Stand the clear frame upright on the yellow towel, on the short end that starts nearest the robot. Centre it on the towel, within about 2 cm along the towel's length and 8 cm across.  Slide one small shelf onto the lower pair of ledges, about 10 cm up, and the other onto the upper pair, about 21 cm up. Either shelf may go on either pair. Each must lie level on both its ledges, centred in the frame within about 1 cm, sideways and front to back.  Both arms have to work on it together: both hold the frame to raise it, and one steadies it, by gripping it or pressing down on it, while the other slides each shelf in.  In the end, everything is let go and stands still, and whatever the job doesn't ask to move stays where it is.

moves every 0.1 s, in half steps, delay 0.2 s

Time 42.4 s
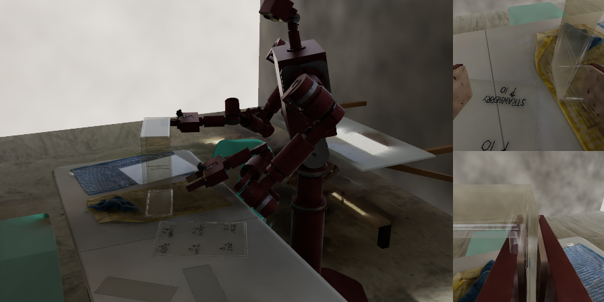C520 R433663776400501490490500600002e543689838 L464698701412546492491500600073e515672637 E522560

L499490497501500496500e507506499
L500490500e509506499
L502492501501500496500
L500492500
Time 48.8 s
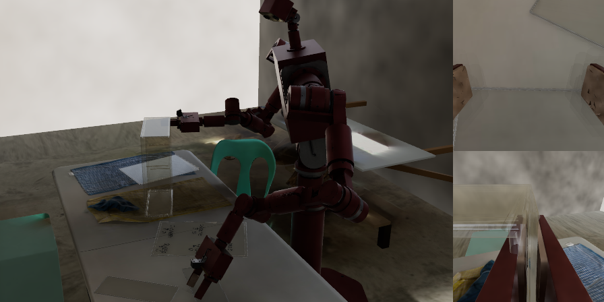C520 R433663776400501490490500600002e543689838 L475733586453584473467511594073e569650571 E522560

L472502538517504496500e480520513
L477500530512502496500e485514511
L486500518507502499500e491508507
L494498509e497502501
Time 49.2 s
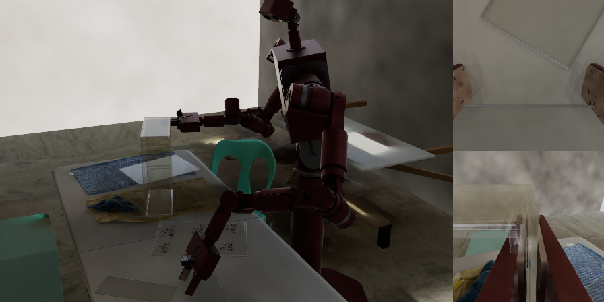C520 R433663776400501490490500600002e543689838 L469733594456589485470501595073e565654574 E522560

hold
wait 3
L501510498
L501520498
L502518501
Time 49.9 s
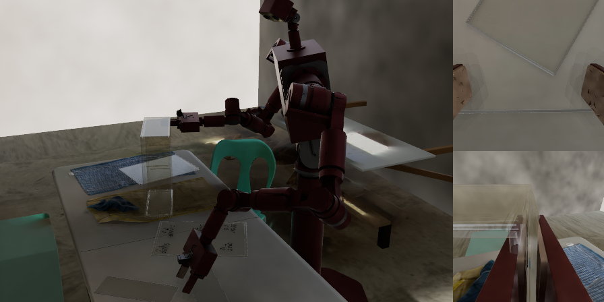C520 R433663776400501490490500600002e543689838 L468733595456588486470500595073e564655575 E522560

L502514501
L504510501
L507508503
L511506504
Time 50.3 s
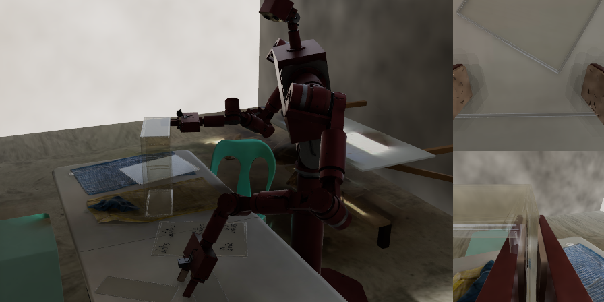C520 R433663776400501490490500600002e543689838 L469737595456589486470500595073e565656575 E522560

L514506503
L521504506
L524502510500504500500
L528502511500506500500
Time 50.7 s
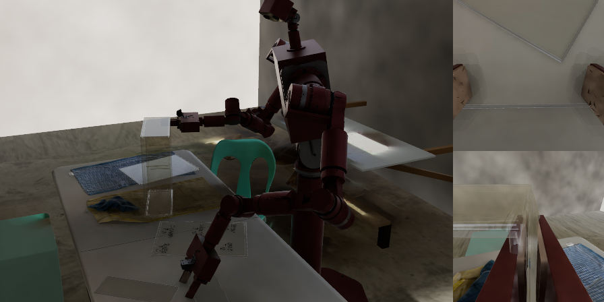C520 R433663776400501490490500600002e543689838 L471737596455588486470500595073e567656575 E522560

L529502509501504498500
L529502509501504498500
L527502509
L529502507500504500500
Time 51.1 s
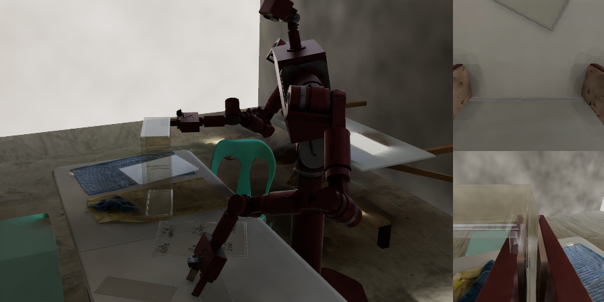C520 R433663776400501490490500600002e543689838 L476737598455588488474500597073e571654574 E522560

L529500507
L530502506500502500500
L530502506500502500500
L529502507501504498500
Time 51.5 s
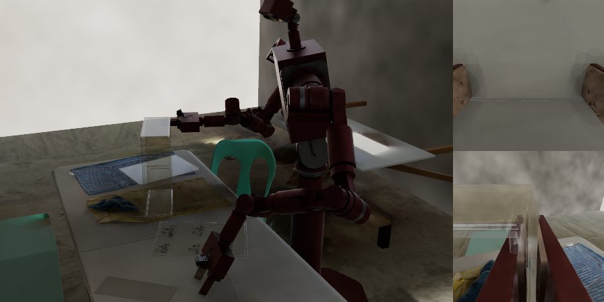C520 R433663776400501490490500600002e543689838 L483737600454588490477499597073e575652573 E522560

L527502507
L528502505
L530502506
L530502506
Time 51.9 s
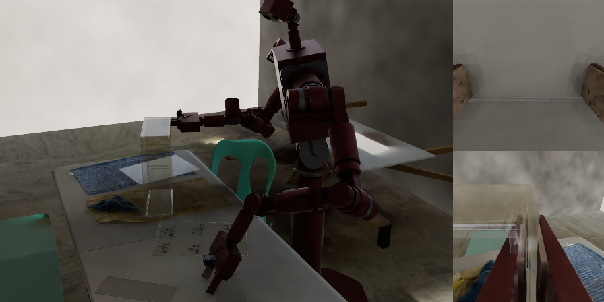C520 R433663776400501490490500600002e543689838 L488737602454588491479499598073e579650572 E522560

L530502506
L530500506
L530502506
L531502504
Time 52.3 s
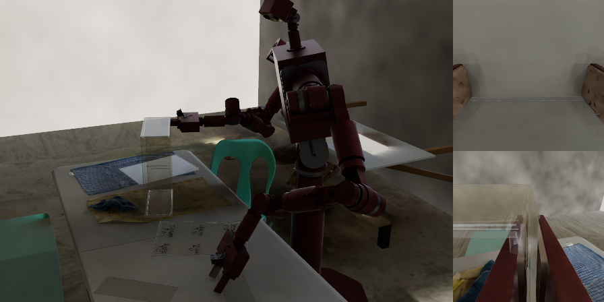C520 R433663776400501490490500600002e543689838 L494737603454588491479499598073e583648572 E522560

L531502504
L531502504
L530502506
L530502506
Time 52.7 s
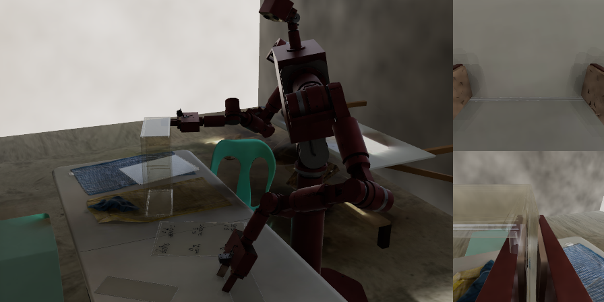C520 R433663776400501491491500600002e543689838 L500737604454588491479499598073e587646572 E522560

L528500505
L531502504500496500500
L529502503e528502511
L531502504500496500500
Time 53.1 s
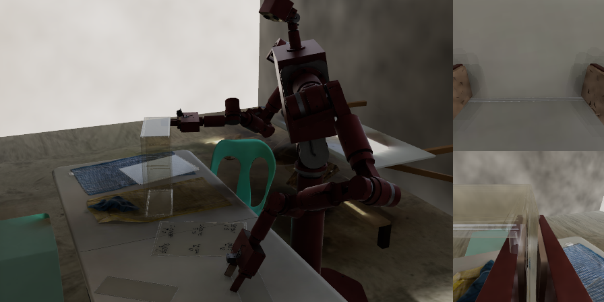C520 R433663776400501491491500600002e543689838 L505737604454588490478500597073e591644572 E522560

L532502506
L530500505500496500500
L530500505500494500500
L531502504
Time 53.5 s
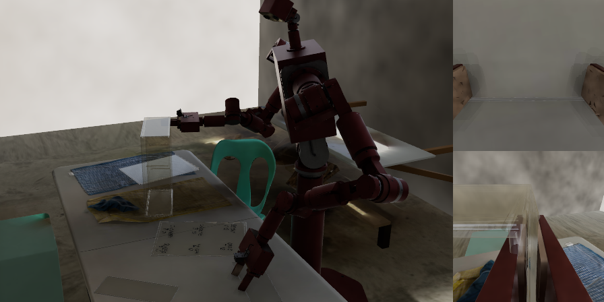C520 R433663776400501491491500600002e543689838 L511737605454588489475500597073e597644574 E522560

L530502505500496500500
L530502505499494502500
L530502505499494504500
L530500505499494504500
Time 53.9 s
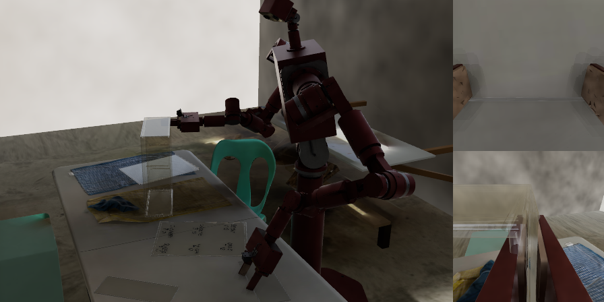C520 R433663776400501491491500600002e543689838 L517737607454588487472500596073e602643576 E522560

L532502506499494502500
L518502503
L516500502499496502500
L525500503499492504500
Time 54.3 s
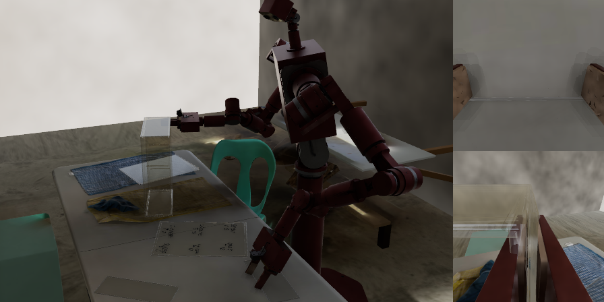C520 R433663776400501491491500600002e543689838 L522737608452586484468500595073e609643580 E522560

L530500505499492504500
L529500507499492504500
L519502506
L519502506499494502500
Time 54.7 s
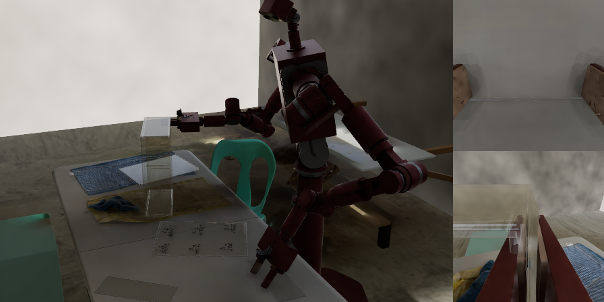C520 R433663776400501491491500600002e543689838 L527737609451585481464500593073e613643584 E522560

L524500505499492502500
L529500507499492502500
L530500505499490502500
L518502503500494500500
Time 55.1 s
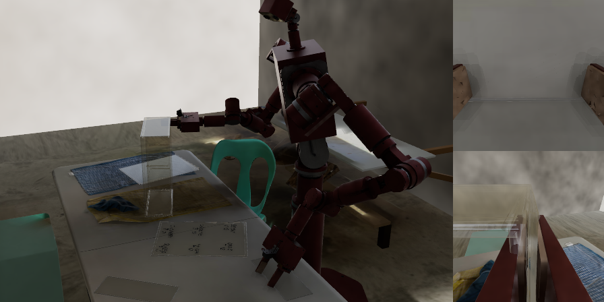C520 R433663776400501491491500600002e543689838 L531737610450584478459500591073e618643588 E522560

L517502505500494500500
L525500508499490502500
L530500510499490502500
L529500509500490500500
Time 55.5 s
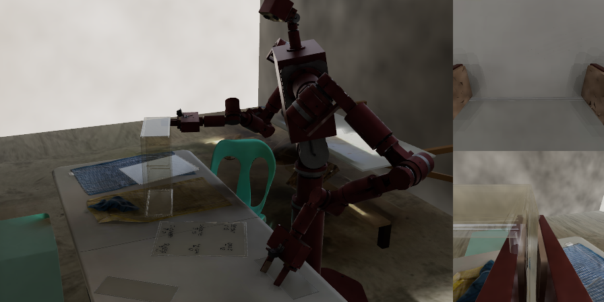C520 R433663776400501491491500600002e543689838 L535737611451583474454500589073e622643592 E522560

L517502505500494500500
L517502505500494500500e518500524
L525500508500490500500
L528500511500488500500
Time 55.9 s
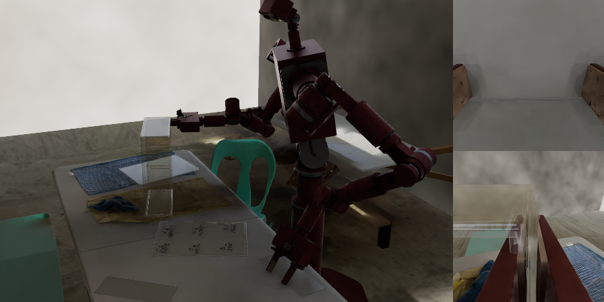C520 R433663776400501491491500600002e543689838 L540737612452583471448500586073e626643597 E522560

L528502511500488500500
L517502507500492500500
L519502507501492498500
L524500510501488498500
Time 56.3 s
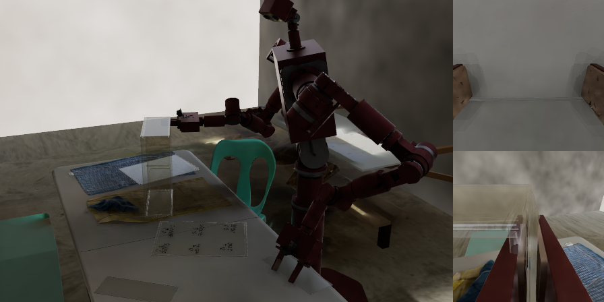C520 R433663776400501491491500600002e543689838 L545737614454583468443500582073e631643603 E522560

L526500510500488500500
L524500510500490500500
L518500509500492500500
L516500508500492500500
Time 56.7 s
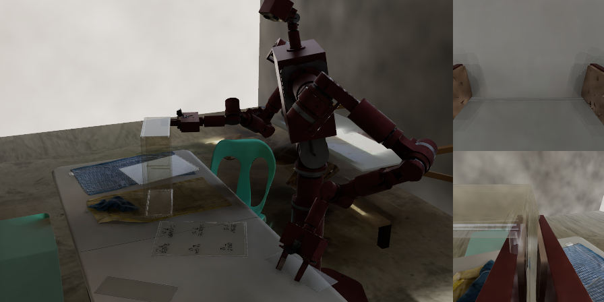C520 R433663776400501491491500600002e543689838 L549737616457583464436500577073e633643607 E522560

L517502507502492501500
L513500505
L504488501
L499478497e510492508
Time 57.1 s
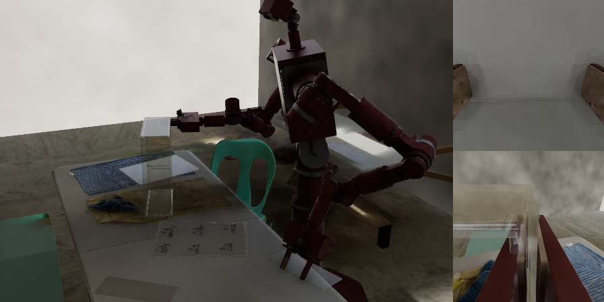C520 R433663776400501491491500600002e543689838 L553737617459583463432500574073e635642610 E522560

L500474500e511488511
L507472505
L507472505
L507480505
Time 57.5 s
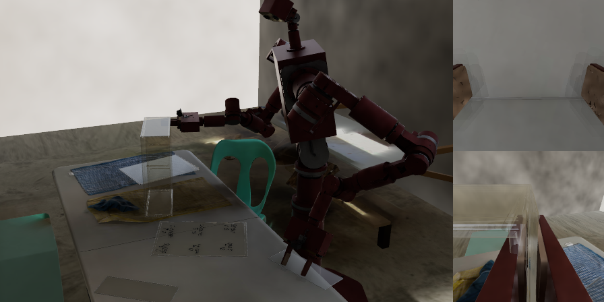C520 R433663776400501491491500600002e543689838 L553732618459583463432499574073e637639611 E522560

L504492501
hold
hold
hold
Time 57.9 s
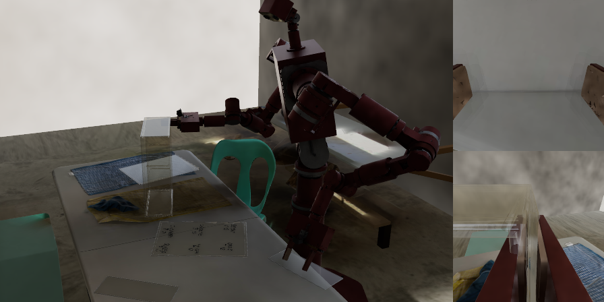C520 R433663776400501491491500600002e543689838 L554730618459583463432499574073e638637612 E522560

L508502501496498499500e502502507
L532506506490496498500e507500516
L558506517485494500500e512492524
L574500529481496503500e517486533
L577488545480500507500e519484538
L570474562482502512500e518484542
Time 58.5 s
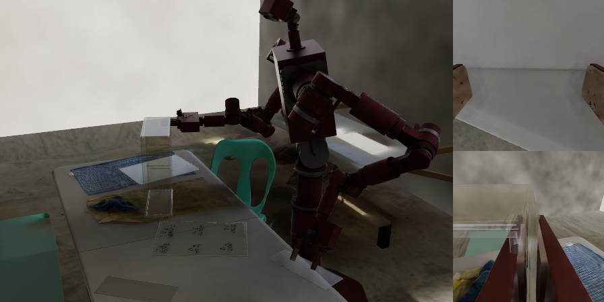C520 R433663776400501491491500600002e543689838 L564730621460579453430506571073e640636616 E522560

L559462575488504519500e518482542
L544456578493506523500e516482536
L531458568496508520500e510486528
L519472544499506513500e506492517
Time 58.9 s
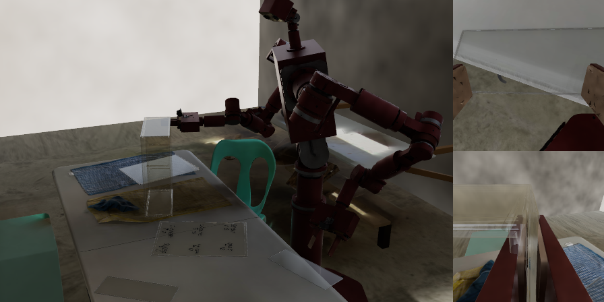C520 R433663776400501491491500600002e543689838 L577722638447567448431502572073e644633624 E522560

L506490517e503496508
hold
hold
hold
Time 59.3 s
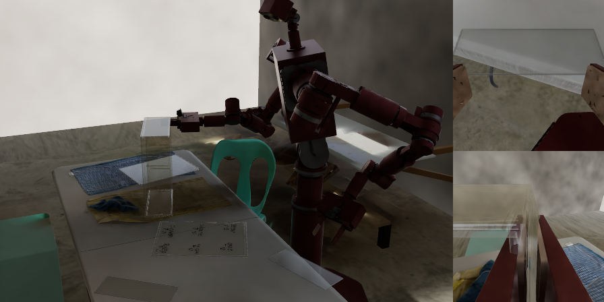C520 R433663776400501491491500600002e543689838 L579720642444565448432500573073e645632627 E522560

hold
L504504495489506496500
L508508490475514492500
L510508491471516493495
L508508490472516493495
L506508490473516492500
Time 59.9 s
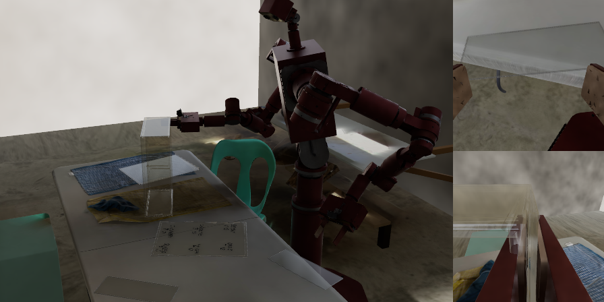C520 R433663776400501491491500600002e543689838 L581721640442560444439514578070e644633629 E522560

L506508490471518491500
L508510490471518493495
L506510490472516493495
L506508491473516492495
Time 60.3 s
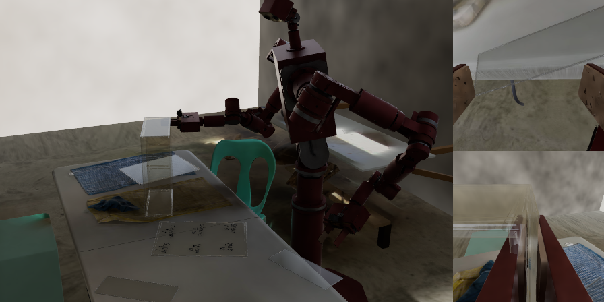C520 R433663776400501491491500600002e543689838 L583723638438551441452535580066e643637631 E522560

L506508490473516492500
L506510490472516493500
L506510490471518493500
L504510491471518493495
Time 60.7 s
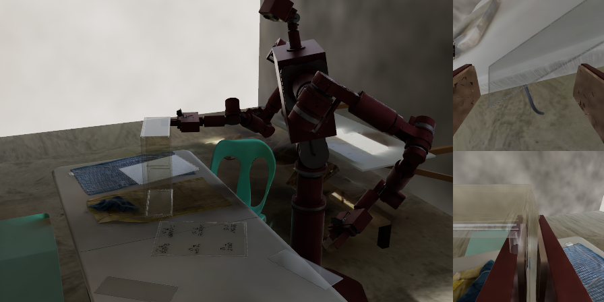C520 R433663776400501491491500600002e543689838 L584725636433543439464553577062e642641633 E522560

L504510491473516492495
L504510489473516492495
L504510489472516493500
L502510490471518493500
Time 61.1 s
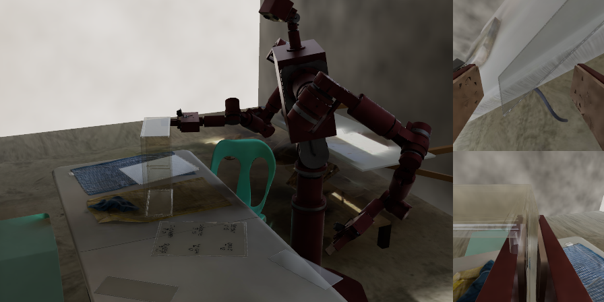C520 R433663776400501491491500600002e543689838 L585727633428534440478571567055e639646634 E522560

L502510490471518493500
L501510487472516493495
L500510489473516492495
L500510489471518491500
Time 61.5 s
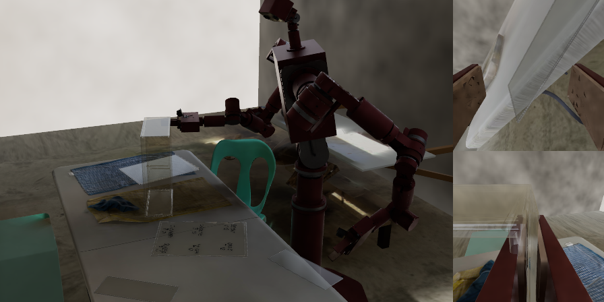C520 R433663776400501491491500600002e543689838 L586729631422526444490585552051e637651634 E522560

L498510488471518493500
L496510490472516493495
L496510490472516493495
L494510489471518491500
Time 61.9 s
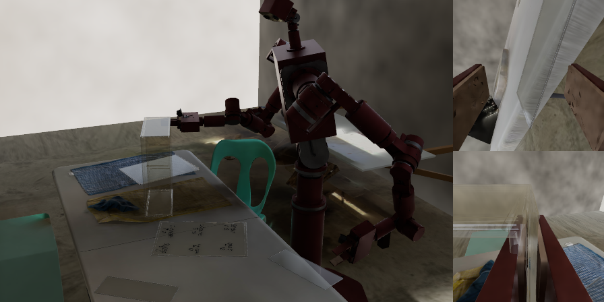C520 R433663776400501491491500600002e543689838 L586731629416520449502594534047e634655634 E522560

L491510490471518491500
L485510488479512494500
L480512486486508497500
L485510490490506498500
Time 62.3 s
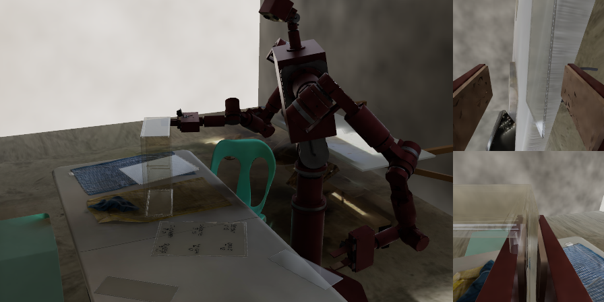C520 R433663776400501491491500600002e543689838 L584733627412516456510598514045e631659632 E522560

L482506491
L477504489
L477504489
L478504489
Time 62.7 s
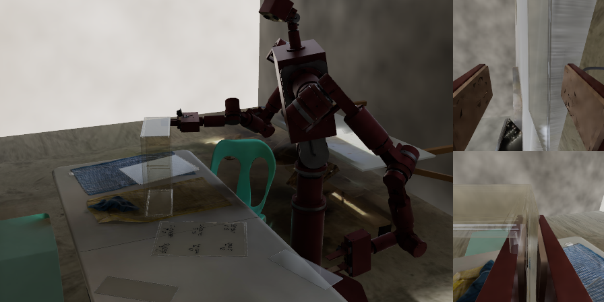C520 R433663776400501491491500600002e543689838 L580735624410514458511599510045e629660630 E522560

L482502491
L486502492
L491502494500500500460
L496500499500500500460
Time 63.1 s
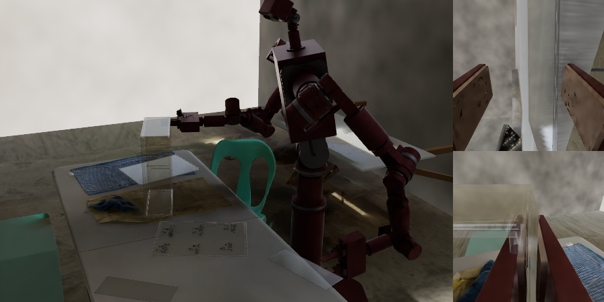C520 R433663776400501491491500600002e543689838 L576735623410514458511599510045e628660628 E522560

L500500500500500500480
L500500500500500500495
hold
hold
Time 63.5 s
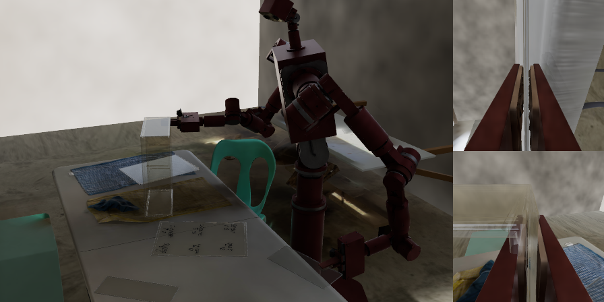C520 R433663776400501491491500600002e543689838 L575735623410514458511599510003e628660627 E522560

hold
L502496501
L502492501
L502488501
L504484501
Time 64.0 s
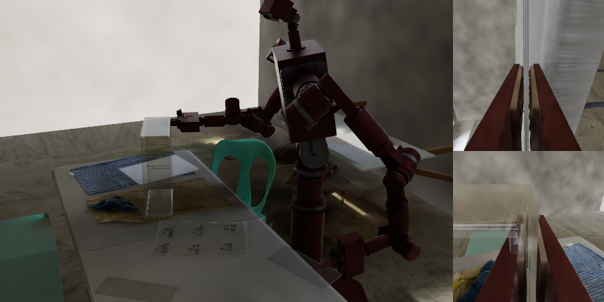C520 R433663776400501491491500600002e543689838 L575735623410514458511599510003e629660627 E522560

L504478501
L502476501
L496476500
L491476501
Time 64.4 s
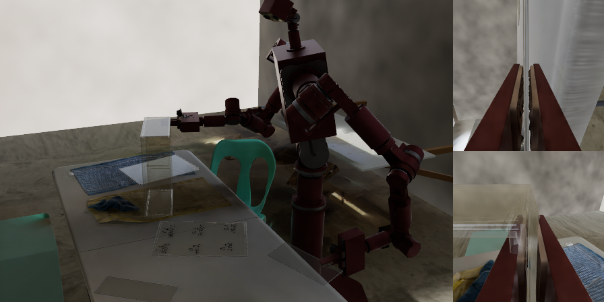C520 R433663776400501491491500600002e543689838 L575731623410514458511599510003e631657624 E522560

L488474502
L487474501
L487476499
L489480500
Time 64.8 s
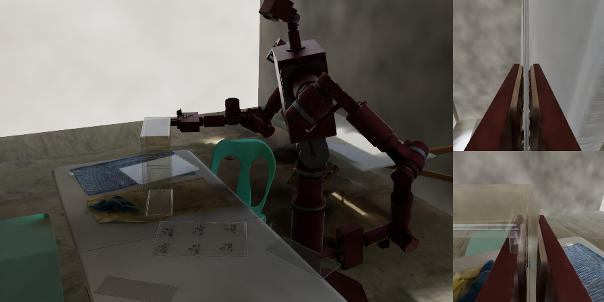C520 R433663776400501491491500600002e543689838 L572724623410514458511599509003e633652621 E522560

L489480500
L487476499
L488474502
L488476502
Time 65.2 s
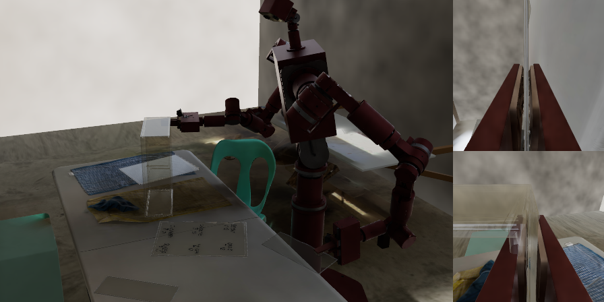C520 R433663776400501491491500600002e543689838 L570720623410514458511599510003e634649618 E522560

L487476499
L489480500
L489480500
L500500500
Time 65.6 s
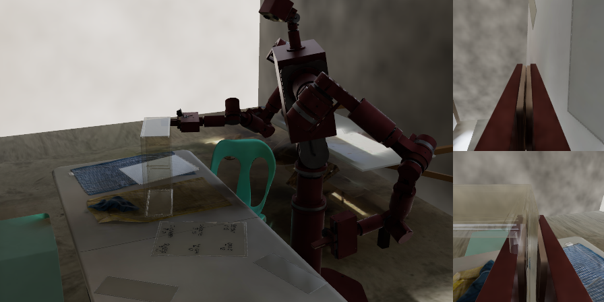C520 R433663776400501491491500600002e543689838 L568716623410514458511599510000e635646616 E522560

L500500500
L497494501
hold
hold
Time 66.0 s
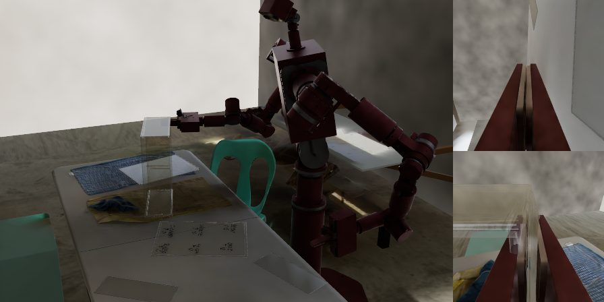C520 R433663776400501491491500600002e543689838 L567714623410514458511599510000e635645615 E522560

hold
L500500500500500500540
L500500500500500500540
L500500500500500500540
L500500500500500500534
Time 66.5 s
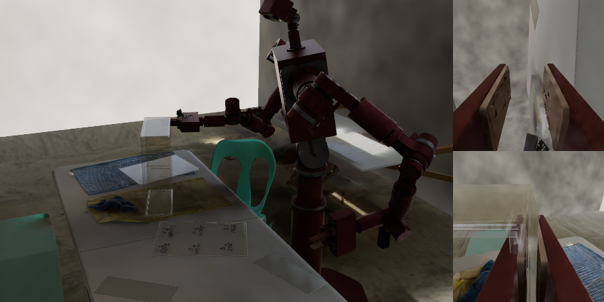C520 R433663776400501491491500600002e543689838 L567714623410514458511599510040e635645615 E522560

L500500500500500500519
hold
hold
hold
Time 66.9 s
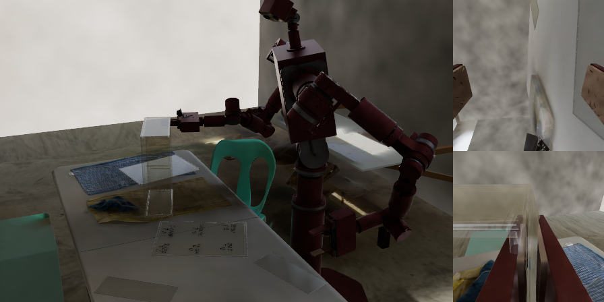C520 R433663776400501491491500600002e543689838 L567714623410514458511599510073e635645615 E522560

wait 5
L498502495502498501500e498502499
L488506480510492502500e496504494
L477510465519484506500e492506488
L468512451528476507500e486510481
L459516441537470510500e482510476
L456522437544466513500e479512472
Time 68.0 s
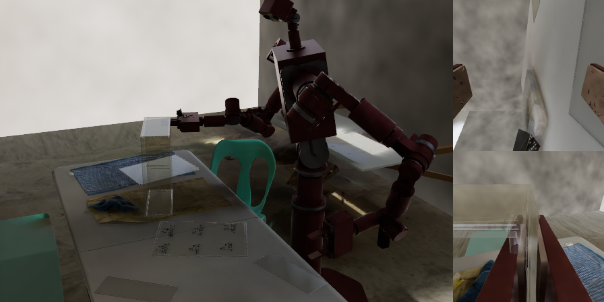C520 R433663776400501491491500600002e543689838 L563716616415518450506597524073e633646612 E522560

L453526440551464514500e476512469
L454530447559462515500e474510464
L454532458562458516500e472510463
L457534472564458517500e468510466
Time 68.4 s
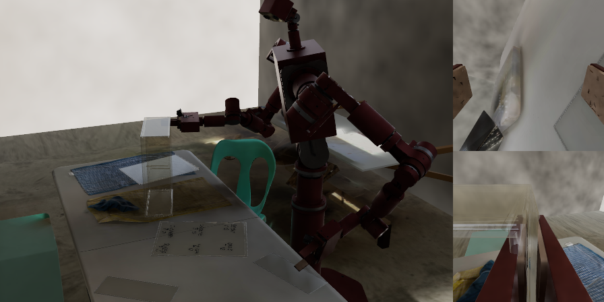C520 R433663776400501491491500600002e543689838 L553722604428531438485580558073e629648606 E522560

L459534488566460518500e469508464
L461530506564462517500e470506467
L462526519563466514500e471504469
L467520528558470512500e475500471
